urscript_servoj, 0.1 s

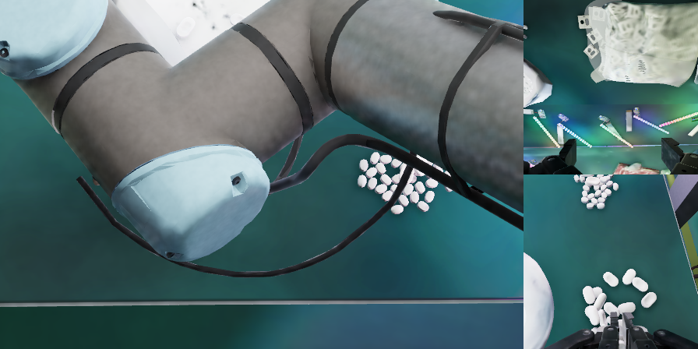R joints 128 -73 116 -121 -101 -43, 305 42 28, -5 -27 -96, -99 13 1, 8. L joints 72 -126 112 -102 -82 -17, 371 362 418, 47 0 -88, -1 100 0, 87. Camera 96 41 790, 27 -8 -96, 0 -100 9
servoj([2.2385, -1.2718, 2.0279, -2.1193, -1.7610, -0.7512]) # right
rq_move(231) # right
servoj([1.2563, -2.2075, 1.9549, -1.7838, -1.4290, -0.2896]) # left
rq_move(1) # left

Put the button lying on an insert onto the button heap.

servoj([2.2196, -1.3201, 2.0387, -2.1052, -1.7588, -0.7803]) # right
rq_move(254) # right
